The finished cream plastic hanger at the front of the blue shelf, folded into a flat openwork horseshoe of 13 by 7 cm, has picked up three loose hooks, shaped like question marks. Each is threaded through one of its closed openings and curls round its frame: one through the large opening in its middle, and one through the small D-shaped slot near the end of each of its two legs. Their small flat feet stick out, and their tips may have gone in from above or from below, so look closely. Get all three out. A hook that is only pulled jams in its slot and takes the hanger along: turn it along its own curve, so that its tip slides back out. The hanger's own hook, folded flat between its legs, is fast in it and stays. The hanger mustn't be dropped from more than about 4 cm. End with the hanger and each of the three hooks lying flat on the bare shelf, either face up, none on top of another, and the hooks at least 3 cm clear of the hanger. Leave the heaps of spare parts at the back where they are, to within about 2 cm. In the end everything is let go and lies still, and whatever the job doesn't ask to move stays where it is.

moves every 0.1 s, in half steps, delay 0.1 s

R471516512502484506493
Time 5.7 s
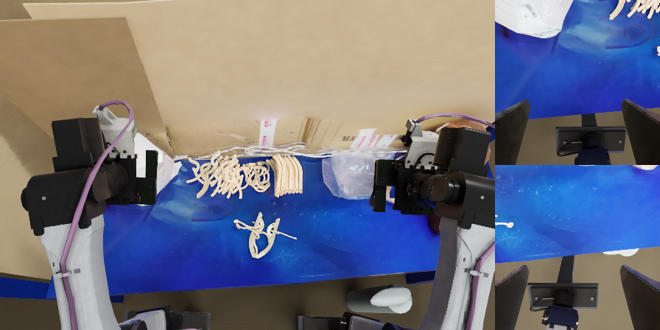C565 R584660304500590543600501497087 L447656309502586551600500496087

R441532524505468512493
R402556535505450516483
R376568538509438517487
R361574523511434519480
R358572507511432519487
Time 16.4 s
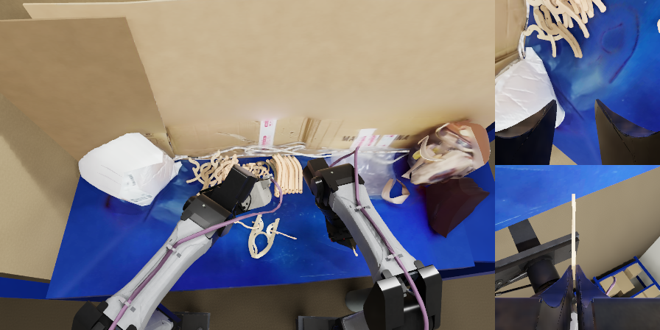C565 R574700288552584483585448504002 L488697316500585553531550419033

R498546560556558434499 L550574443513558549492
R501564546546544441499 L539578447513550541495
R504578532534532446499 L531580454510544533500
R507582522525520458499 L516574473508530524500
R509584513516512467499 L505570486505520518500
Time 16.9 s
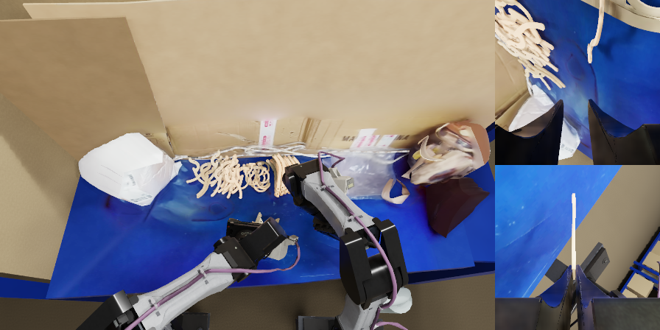C565 R573712294573566481558426466002 L499715304502581558487558420023

R511568507509506477499 L502540506507508508500
R510558505505502484499 L505518516508502499500
R510536503501500488499 L505502516508500497500
R510520501497498490499 L501500510
R510510501497498492499 L494502504
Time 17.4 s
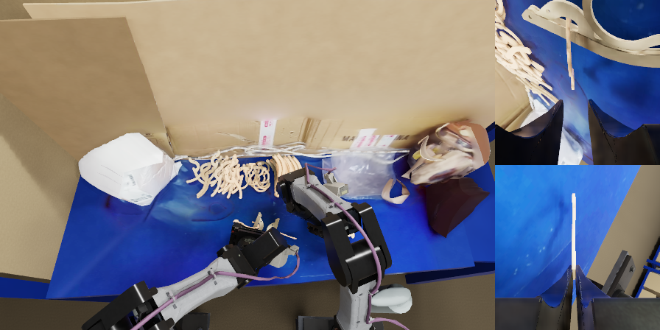C565 R573723295578561482549424457002 L501722304505579561481560422023

R510510501495498492499 L496502504
R510510501495496492499 L496502504
R510508501495496492499 L496502504
R510508501495496492499 L496502504
R510508501495496492499 L496500504
R510508499495498492499 L496500504
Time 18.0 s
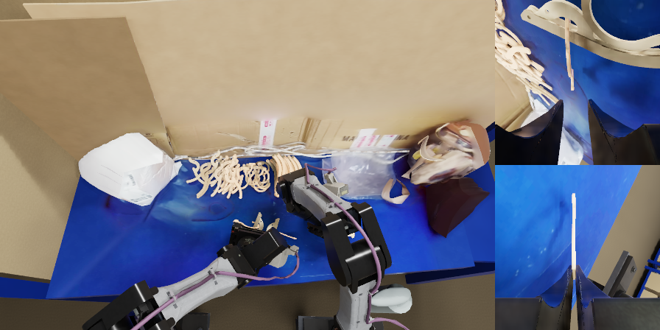C565 R573723295578560482549424457002 L501722304505579561481560423023

R510508499495498492499
R510508501495498492499
R510508499493496492499
R510508499493496492499
R510518497491496491499 L497508510498500500500
R512526495487496491499 L497516516496502500500
R508522499489498493521 L495524522
R504512506494498494521 L497528522496502502500
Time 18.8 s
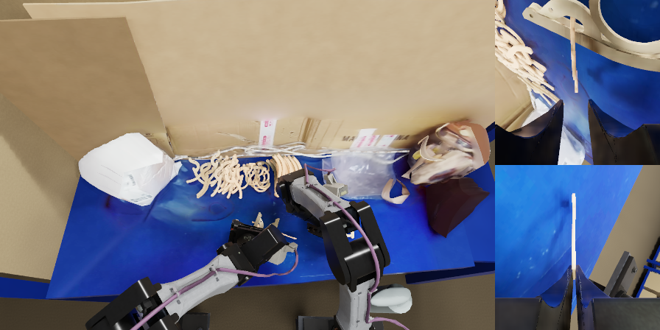C565 R573724295578560482549424457002 L500722306503579562481561423023

R495500510500502500515 L501530520
R485494513504506504500 L503528518496502500500
R473470516506506504500 L507522512
R465448518506504504500 L511516507498502496500
R460430525508500501500 L510510503
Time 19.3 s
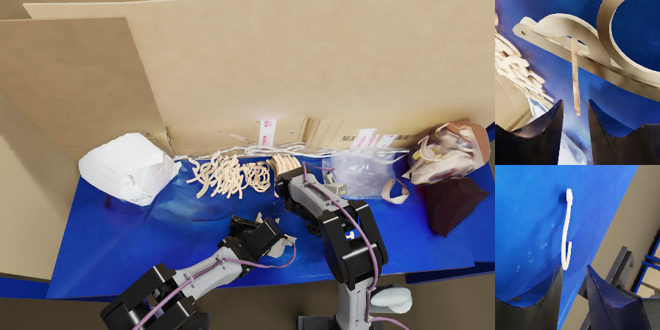C565 R571722295577560479548423458022 L500728311502578562481561423023

R458420531510496501500 L506506500
R479444519508496497500 L504504498
R500472506504496494500 L504504498
R510490501500498494500 L504504498
R510492501500498494500 L504504498
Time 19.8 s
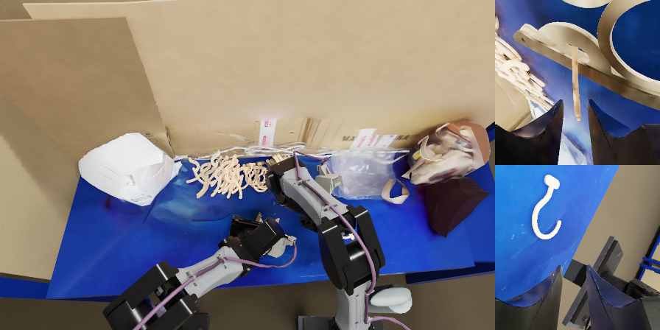C565 R566712297578560481549423458022 L500728311502578562481561423023

R510492501500498494500 L504502500
R510492501500498494500
R510492501500498494500
R510492501500498494500
R508494503
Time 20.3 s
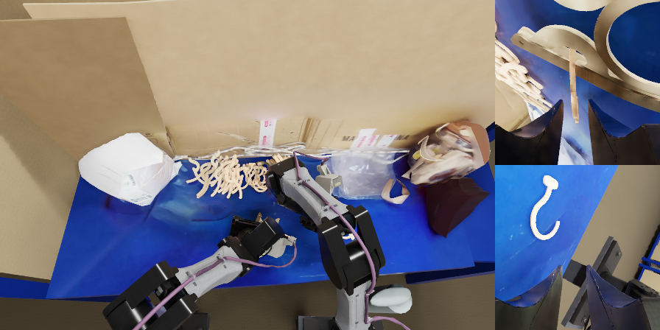C565 R566712297578559481549423459022 L501729311503579561481561423023

R506496502
R504496502
R504498500
hold
L502498500500500500478
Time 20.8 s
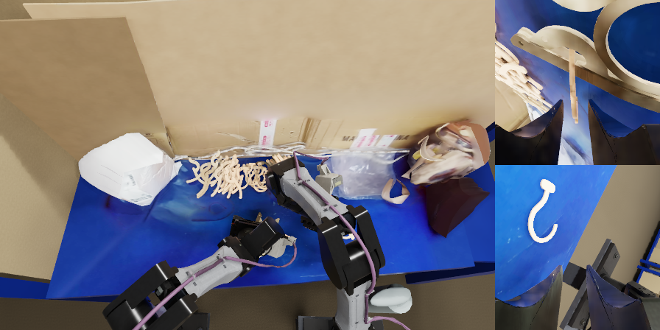C565 R567711297580558482548422459022 L501729311504579561481560423023

L502498500500500500478
L502498500500500500492
hold
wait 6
R496492500490504525500 L524494504488512497499
R494484498477508550500 L545488507475524492499
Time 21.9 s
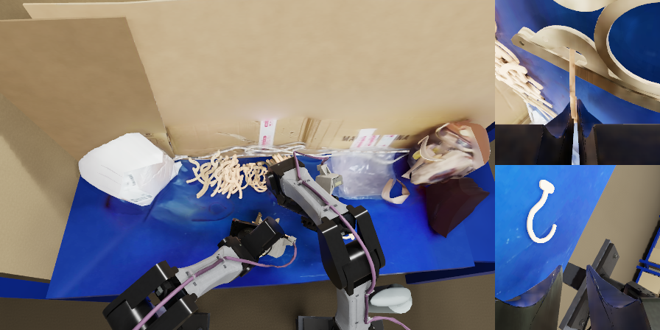C565 R567711297580558482548422460022 L501729311503580560480560422002

R511460511483512575500 L547486513461528491499
R524442526494510593500 L539486515453530493499
R551412539519500597500 L535492508443532494499
R565390546537488598500 L536496500437534490499
R585368540557474580500 L531498484448534467499
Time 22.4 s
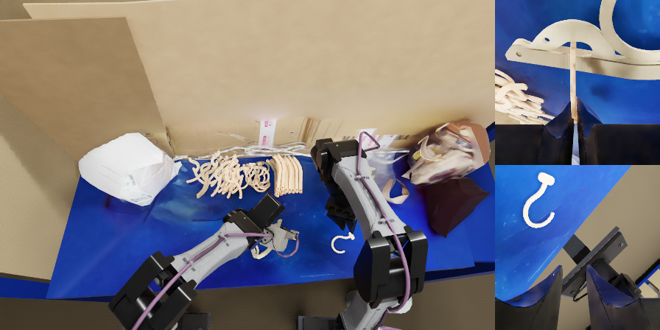C565 R576700300544587477572450451022 L503726311506595530469531410002

R594356534572464561500 L526500472460532447499
R591358518572464533500 L530502466466530436499
R585364508569468513500 L542500465467530430499
R557400508550474503500 L561486478473530424499
R537430512536478498500 L569472483477530421499
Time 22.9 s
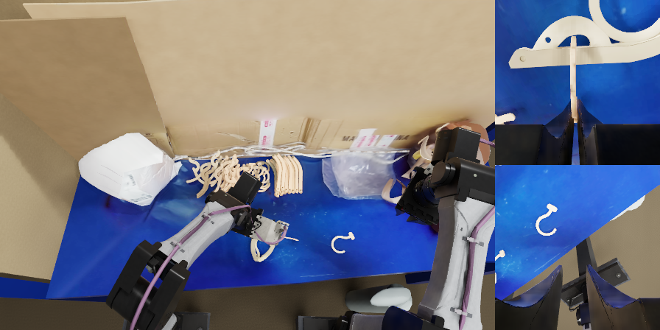C565 R599671300521595522582494443022 L505728309536593502464516408002

R511476515516482499500 L561472490479526429499
R501506512502488502500 L550476497482520439499
R497510512500492504500 L536466504489512455499
R497510512500494504500 L527450508498508466499
R497506514502494504500 L518472497499506478499
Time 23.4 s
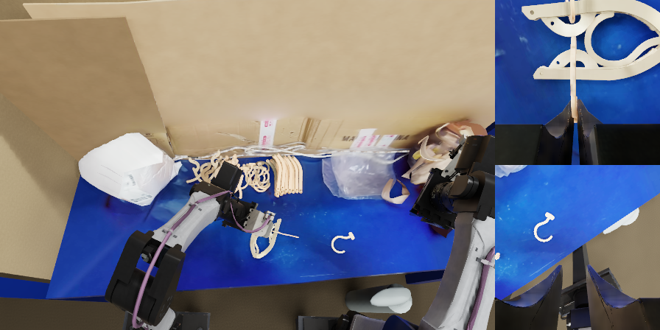C565 R602667299522593530585497447022 L511725308564576487462516409002

R497504514502494504500 L509500485495504486499
R497504514502494504500 L505506486495504490499
R497504516502494504500 L501506488495502492499
R497504516502494504500 L501504490498502494499
R497504516502494504500 L501506490498502494499
